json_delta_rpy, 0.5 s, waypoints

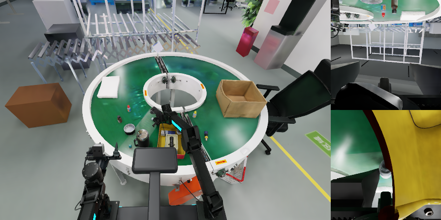R 594 40 17, 43 58 -69, -80 59 -1, 21. L 266 268 199, 100 1 -6, -1 100 -1, 82. Camera -124 -8 870, 69 -3 -72, -1 -100 3

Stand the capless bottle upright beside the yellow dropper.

{"right": {"position": {"x": 2.2, "y": -27.6, "z": 46.2}, "rotation": {"roll": 6.9, "pitch": 14.5, "yaw": -14.2}, "grip": 0.08}, "left": {"position": {"x": -0.4, "y": 0.0, "z": 0.4}, "rotation": {"roll": -0.2, "pitch": 0.2, "yaw": 0.0}, "grip": 1.00}}
